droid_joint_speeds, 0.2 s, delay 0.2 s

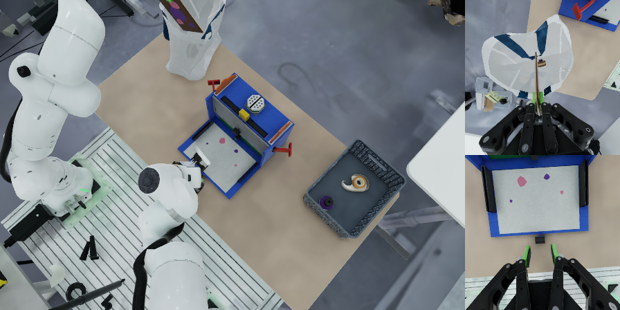R joints 54 1 2 -135 -29 143 79, 349 15 64, 38 -1 -93, -2 -100 0, 44. L joints -23 38 54 -51 -33 84 90, 714 462 321, 12 -1 -99, -96 -26 -12, 6. Camera 255 -259 1183, 21 20 -96, 68 -73 0

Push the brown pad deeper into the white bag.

[0.00, 0.00, 0.00, 0.00, 0.00, 0.00, 0.00, 0.44, -0.17, -0.16, -0.06, -0.30, 0.15, 0.24, -0.71, 1.00]
